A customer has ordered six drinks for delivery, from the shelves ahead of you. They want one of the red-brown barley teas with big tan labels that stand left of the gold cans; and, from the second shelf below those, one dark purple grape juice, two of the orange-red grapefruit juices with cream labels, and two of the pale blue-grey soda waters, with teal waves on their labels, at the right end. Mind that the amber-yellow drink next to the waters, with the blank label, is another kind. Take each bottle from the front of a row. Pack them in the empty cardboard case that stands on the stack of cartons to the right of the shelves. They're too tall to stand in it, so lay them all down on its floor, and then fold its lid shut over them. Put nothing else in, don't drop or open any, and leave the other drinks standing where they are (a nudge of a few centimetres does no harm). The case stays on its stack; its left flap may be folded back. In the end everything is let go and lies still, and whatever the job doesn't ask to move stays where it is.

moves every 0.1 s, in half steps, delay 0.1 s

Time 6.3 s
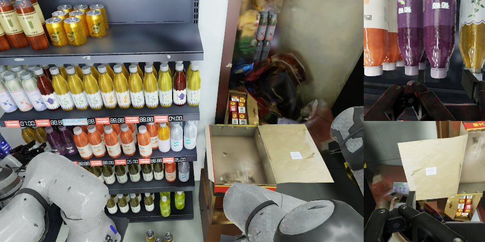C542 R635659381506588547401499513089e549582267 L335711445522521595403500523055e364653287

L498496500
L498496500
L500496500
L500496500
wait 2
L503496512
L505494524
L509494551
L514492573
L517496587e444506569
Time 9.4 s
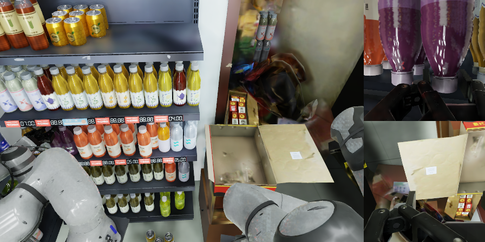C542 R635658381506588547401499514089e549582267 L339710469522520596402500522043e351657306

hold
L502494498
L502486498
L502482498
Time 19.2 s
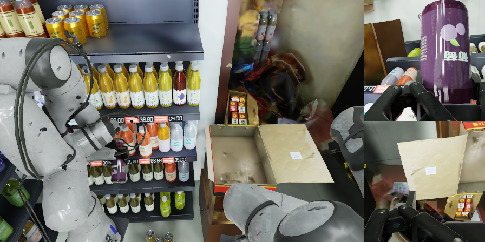C542 R635658381506588547401499514089e548582267 L434723422522597502403522508059e417564362

L699486522481460509490
L707480522486456505490
L713472523488452503490
L715466523492450504490
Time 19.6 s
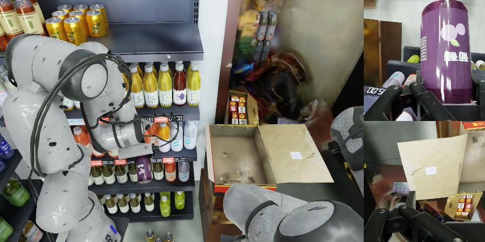C542 R635658381506588547401499514089e548582267 L461723421513599496402513486059e437565363

L715458521496448504490e567514480
L715454521498446504490e563516480
L721450531498440502490
L726448542500436498490
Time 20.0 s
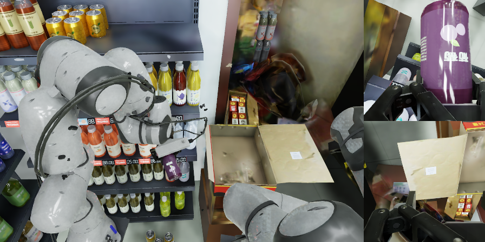C542 R635658381506588547401499514089e548582267 L489720422508600498409507459059e450568359

L728454568502436494490
L729464586504434492490
L722476611505436488490
L717486629507436484490
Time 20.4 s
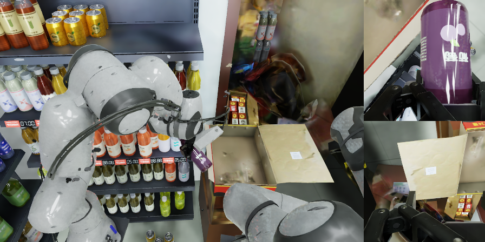C542 R635658381506588547401499514089e548582267 L518716429508600503429508430059e465575355

L708496649511438481490
L701502662513440477490e611628555
L688508673516444475490e596636568
L682508679518448473490
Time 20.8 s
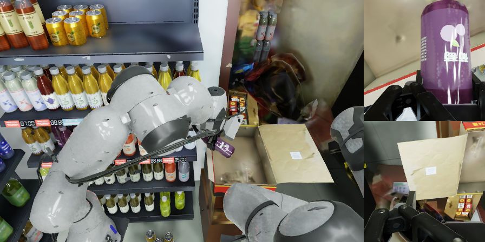C542 R635658381506588547401499514089e548582267 L543719447511598514456517412059e483591357

L666502674520454475490
L657496662520460475490
L638488634515468479490
L621480615513474481490
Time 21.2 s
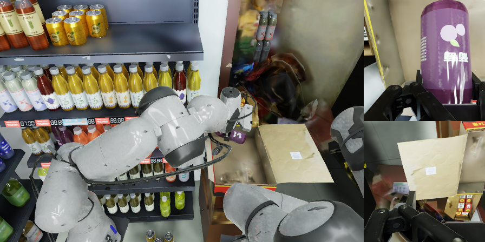C542 R635658381506588547401499514089e548582267 L561725469512595527481529406059e494611365

L597468590511482485490
L580458571509490487490
L559452552505496488490
L546446537501500490490
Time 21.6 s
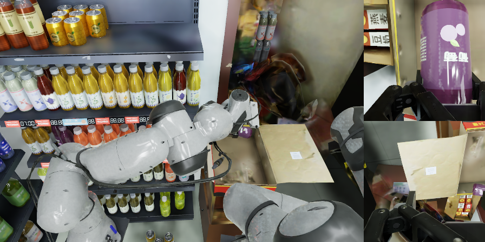C542 R635658381506588547401499514089e548582267 L571730479512593534493535407059e497626370

L536442530500502492490
L531438526498502492490
L529436524498504492490
L527438524498504492490
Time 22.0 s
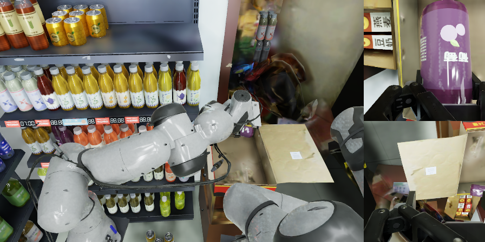C542 R635658381506588547401499514089e548582267 L573730480512593535494536407059e497629371

L521444519498504492490
L513460511498502494490
L506478500
L500494492
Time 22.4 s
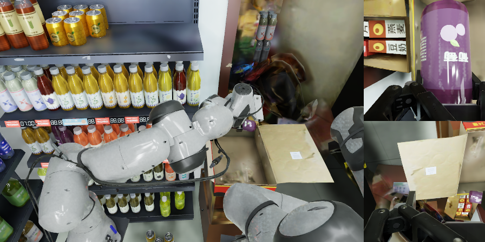C542 R635658381506588547401499514089e548582267 L576723484515592536495537407059e496628373

L499502490
L499506490
L496506492
L496506492
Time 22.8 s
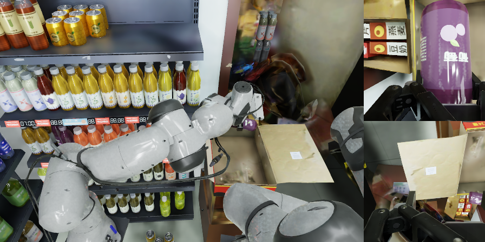C542 R635658381506588547401499514089e548582267 L576722484516592535494536407059e496627373

L496504494
L496500496
hold
L500496500
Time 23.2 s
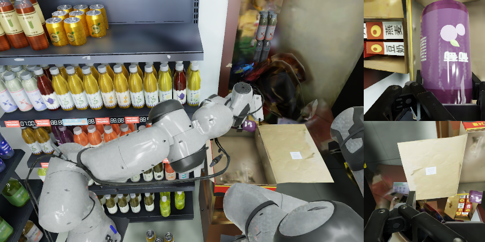C542 R635658381506588547401499514089e548582267 L576723483515593534494536407059e496627373

L500496502
L500496502
hold
hold
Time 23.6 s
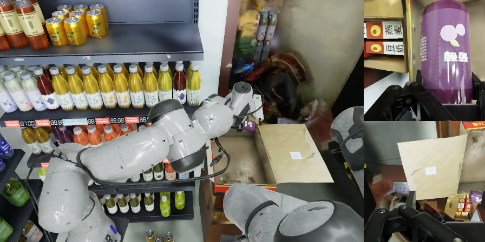C542 R635658381506588547401499514089e548582267 L576723483515593534494535407059e496627373

hold
hold
hold
hold
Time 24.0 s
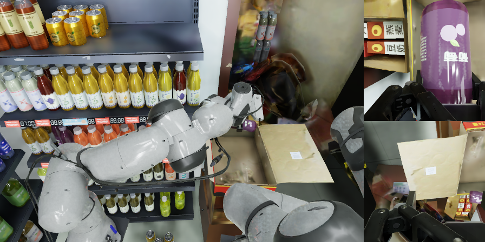C542 R635658381506588547401499514089e548582267 L576722483516592535494536407059e496626373

L502516502502502500490
L502530504506502498490
L502568506514502499490
L503600510520502499490
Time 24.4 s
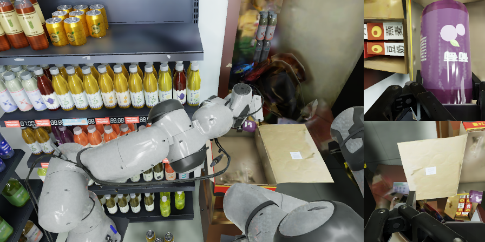C542 R635658381506588547401499514089e548582267 L576724483517592536494538408059e497629372

L503622514524502499490
L505632516526502500490
L507618518522500499490
L513598521518500497490
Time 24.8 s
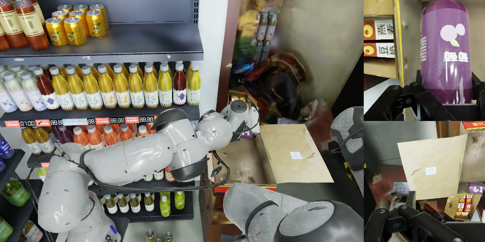C542 R635658381506588547401499514089e548582267 L575739483517588544492546412059e498636371

L519582523512498497490
L523572523508498496490
L520564531504498496490
L518558537504498496490e473578550
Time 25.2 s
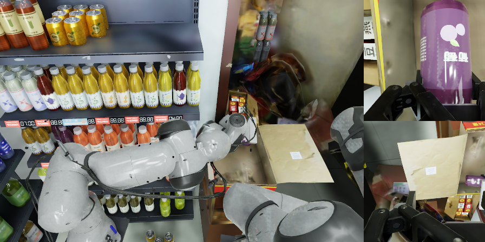C542 R635658381506588547401499514089e548582267 L575751483517586548491550414059e498646372

L513550543e467576556
L511548545
L511542543
L512540535
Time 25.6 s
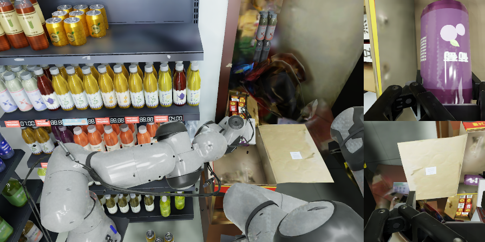C542 R635658381506588547401499514089e548582267 L575755488518585549492551414059e496653377

L513536523
L511532511
L508530502
L504530498
